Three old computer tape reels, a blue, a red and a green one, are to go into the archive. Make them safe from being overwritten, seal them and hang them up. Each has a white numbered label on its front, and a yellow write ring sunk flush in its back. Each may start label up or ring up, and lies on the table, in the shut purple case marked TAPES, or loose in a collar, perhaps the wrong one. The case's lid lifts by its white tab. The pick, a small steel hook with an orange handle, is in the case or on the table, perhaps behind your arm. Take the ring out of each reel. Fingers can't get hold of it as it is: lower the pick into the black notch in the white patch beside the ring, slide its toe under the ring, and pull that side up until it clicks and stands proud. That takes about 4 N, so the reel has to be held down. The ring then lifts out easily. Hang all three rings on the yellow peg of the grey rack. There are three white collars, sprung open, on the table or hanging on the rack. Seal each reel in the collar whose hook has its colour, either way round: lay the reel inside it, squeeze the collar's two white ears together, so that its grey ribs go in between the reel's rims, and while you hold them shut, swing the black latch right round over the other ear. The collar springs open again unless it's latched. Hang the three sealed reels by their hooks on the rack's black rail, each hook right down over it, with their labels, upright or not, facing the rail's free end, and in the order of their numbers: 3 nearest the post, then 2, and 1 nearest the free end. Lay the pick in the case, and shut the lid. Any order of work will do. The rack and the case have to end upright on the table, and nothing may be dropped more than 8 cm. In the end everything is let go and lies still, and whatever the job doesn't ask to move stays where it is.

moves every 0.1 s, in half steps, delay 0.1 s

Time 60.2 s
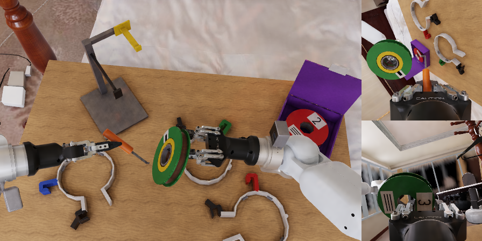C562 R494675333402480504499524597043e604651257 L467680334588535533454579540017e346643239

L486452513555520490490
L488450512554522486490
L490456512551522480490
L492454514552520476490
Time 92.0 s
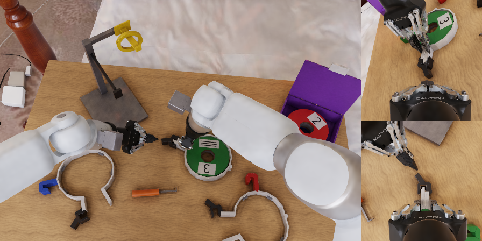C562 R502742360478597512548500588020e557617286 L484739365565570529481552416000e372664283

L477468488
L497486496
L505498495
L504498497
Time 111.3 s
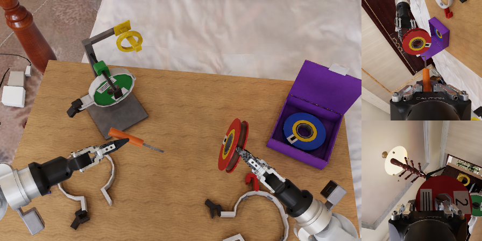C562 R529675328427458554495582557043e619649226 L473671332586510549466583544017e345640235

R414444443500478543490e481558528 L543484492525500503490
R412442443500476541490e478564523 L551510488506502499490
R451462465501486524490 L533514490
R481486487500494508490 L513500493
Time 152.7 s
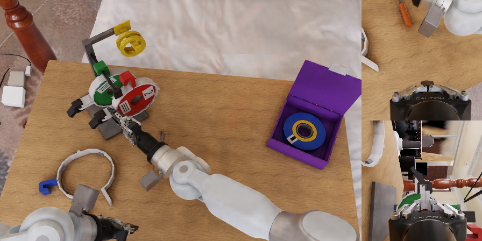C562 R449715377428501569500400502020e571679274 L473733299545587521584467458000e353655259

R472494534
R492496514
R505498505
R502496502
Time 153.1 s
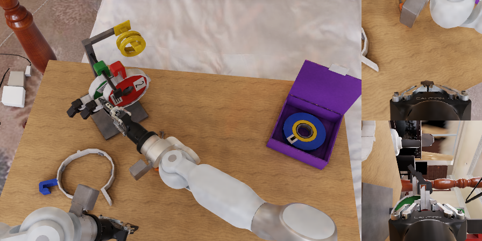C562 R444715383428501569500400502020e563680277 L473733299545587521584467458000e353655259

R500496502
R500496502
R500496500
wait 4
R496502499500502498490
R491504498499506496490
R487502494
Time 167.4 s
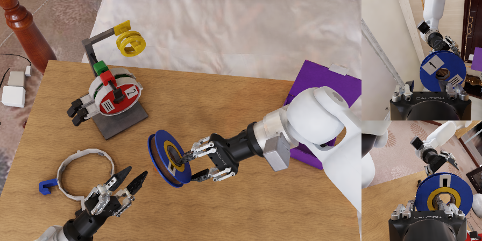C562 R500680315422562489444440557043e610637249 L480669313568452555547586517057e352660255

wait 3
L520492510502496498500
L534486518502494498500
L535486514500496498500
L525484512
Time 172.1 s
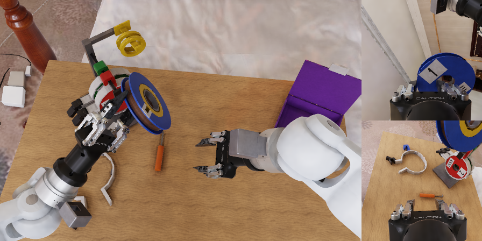C562 R507685327447579530519477595047e613628242 L480635336565450557548585521043e351653256

R475576517492562491500 L498504502
R477586519493568495495e437440573
R473594519495572497500e430488595
R465600517498574502495e419516611
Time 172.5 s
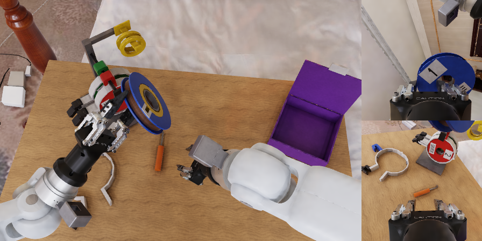C562 R501697332462581546556481580043e603614252 L480635336565450557548585521043e351653256

R460608516499576504500e403542624
R459612512500576508500e397572623
R455606511503570514500e397600609
R456592512505562517500
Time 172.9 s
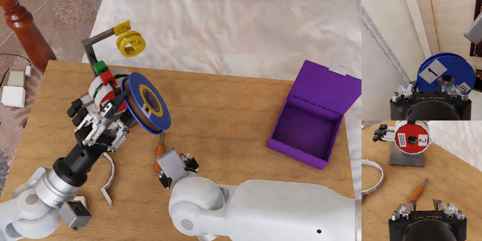C562 R494715338486578562590484541039e586622273 L480635336565450557548585521043e351653256

R461582520508560521500
R463578519510558522500
R467576518513558524500
R481548510507534515500
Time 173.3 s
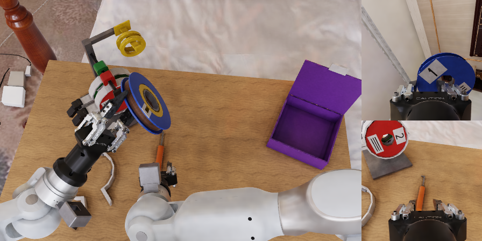C562 R488729342502572569600495503039e569640285 L480635336565450557548585521043e351653256

R494522499499508504500
R503502504
hold
hold
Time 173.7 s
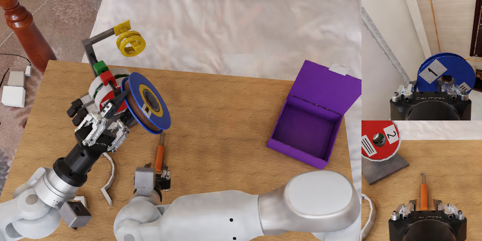C562 R486735343507570571599501488039e563648287 L480635336565450557548585521043e351653256

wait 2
R502520520500502500500
R502538542500504500500
R505538540
R506528529
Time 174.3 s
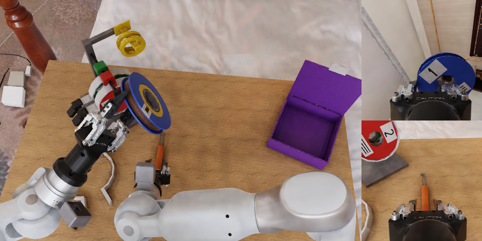C562 R486739348508571570599502487039e562650287 L480635336565450557548585521043e351653256

R504522522
R504522520
R502514510500500498462
R500506502500500498462
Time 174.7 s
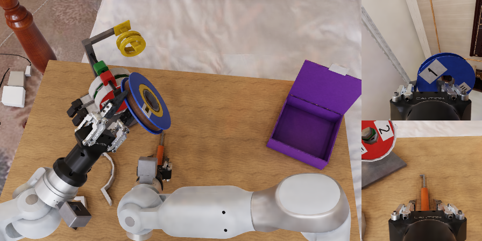C562 R487743352509571570599502486034e561653287 L480635336565450557548585521043e351653256

R498500500500500500473
R500500500500500500485
R500502500500500500485
R500500500500500500485
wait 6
R500462500500498498490
R500422500502496498490
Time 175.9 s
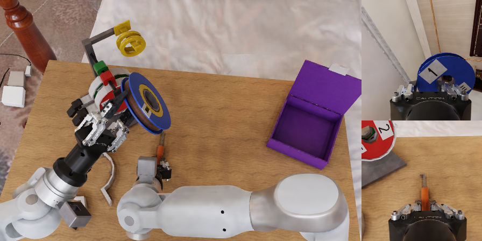C562 R487743352509571570599501486017e561652287 L480635336565450557548585521043e351653256

R499414504504472487490e539452493
R500436500502450477490e550448486
R509452492503444473490
R511452494509444474490
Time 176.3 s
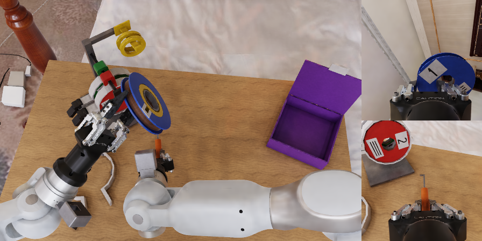C562 R486730352500570572599489511017e568643285 L480635336565450557548585521043e351653256

R514454489511444473490
R520454486511444473490e566446461
R521450484516444475490e572450450
R523450483518444476490
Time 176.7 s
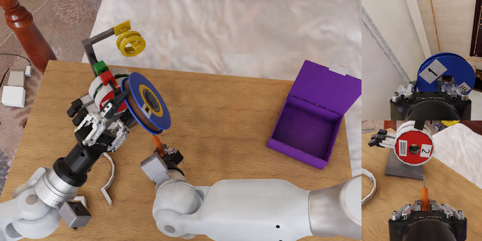C562 R488720351482565574582469548017e580629279 L480636336565450557548585521043e351653256

R525448479520444478490
R529444482525446479490
R531446480527448481490e563454425
R530444478529448482490e562462421
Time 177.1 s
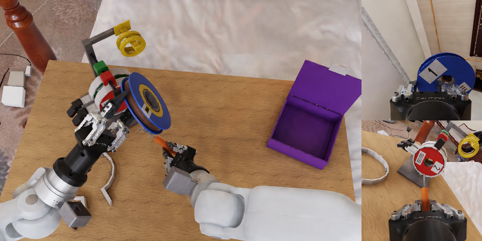C562 R491709347460557572550448569017e592617266 L480636336565450557548585521043e351653256

R534444477532452486490
R535440479534452485490
R535442479538454487490
R537438483541456488490
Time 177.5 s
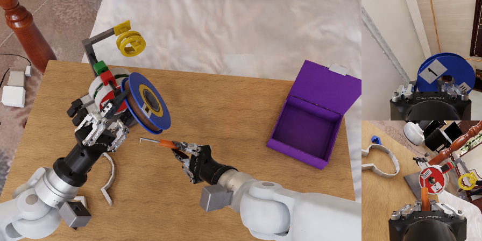C562 R496697341439546565516427566017e603611251 L480636336565450557548585521043e351653256

R539440480542458488490e543510429
R540434484547460489490e540520433
R539436482548462493490
R540434484550464495490
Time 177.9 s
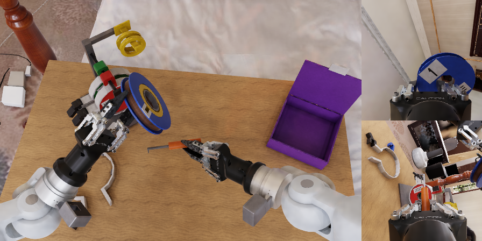C562 R502685335422531554490409539017e611612237 L480636336565450557548585521043e351653256

R542434484552468494490
R540432484554470494490
R537430483556474495490e520534466
R537432483557476497490e517536470
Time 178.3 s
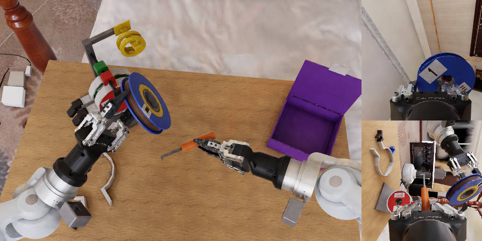C562 R509672329411516542481402497017e615616229 L480636336565450557548585521043e351653256

R537436481557478499490
R537434483559480499490
R537434483561484499490 L515534481498502500490
R535436483563486498490 L527570460498504500490
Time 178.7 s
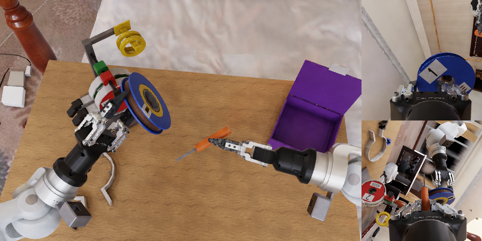C562 R516659324405502530483413453017e618622225 L480636336565450557548585521043e352654257

R517452481555488500490 L537590450498506500490
R503466481547492499490e506522497 L536588453498506502490
R478496480526496499490e504524499 L536588453
R462514485509500502490 L534588453496504501490
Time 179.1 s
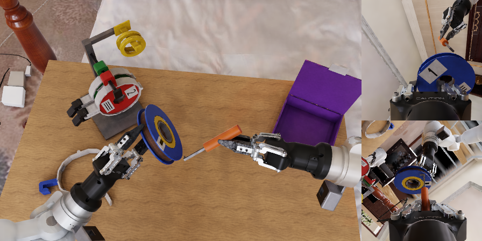C562 R518651320403494522487437424017e618624224 L487653326567451555547586519043e354659260

R469516486 L523554471
R486504490 L507518493
L500496500
L500496498
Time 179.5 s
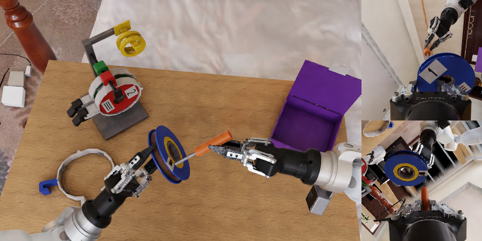C562 R514653318403492521488438422017e619626225 L490662322569452555547587516043e357664263

L500496498
L500496498
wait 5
R494500503494504501490
R491500504488508502490
R491500498492504501490
R497500496
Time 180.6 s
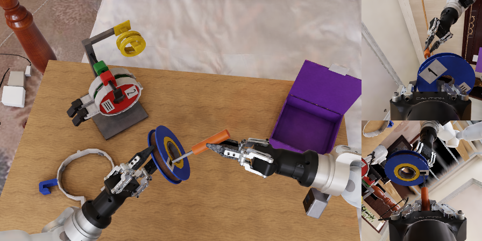C562 R513652319404492525486435426017e619626223 L490662322568452555548586517043e357664263

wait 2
R498504498
R493506497
R491508498
R491508496
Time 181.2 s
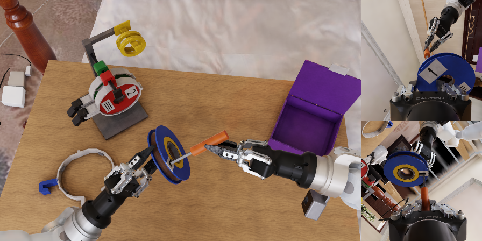C562 R512653319404492525486435426017e619626223 L490662322568452555548586517043e357664263

R489508496
R489508496
R489508496
R491508498
